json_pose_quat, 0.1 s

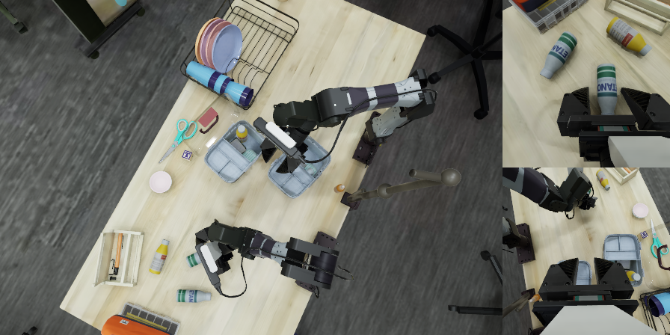R 275 57 261, 18 68 -72, 97 -26 0, 36. L 359 406 26, 46 60 -65, 79 -61 -1, 74. Camera 239 257 1244, 9 -16 -98, -90 -45 -1
{"right": {"position": [0.275, 0.057, 0.261], "rotation": [0.231, -0.735, -0.564, -0.298], "gripper": 0.036}, "left": {"position": [0.359, 0.406, 0.026], "rotation": [0.188, -0.817, -0.397, -0.375], "gripper": 0.074}}

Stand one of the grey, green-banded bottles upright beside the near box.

{"right": {"gripper": 0.035}, "left": {"position": [0.360, 0.406, 0.026], "gripper": 0.071}}
